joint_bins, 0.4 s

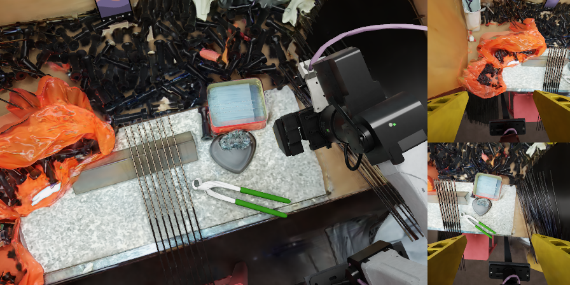R joints 8 72 81 -75 0 6, 266 -259 258, 39 6 -92, 3 -100 -5, 94. L joints 12 77 99 -84 7 11, 276 336 324, 48 -2 -88, -2 -100 1, 94. Camera 51 -7 1048, 29 -10 -95, -34 -94 0

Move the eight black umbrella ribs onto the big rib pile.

160 131 110 143 135 159 255 128 128 128 128 128 128 255
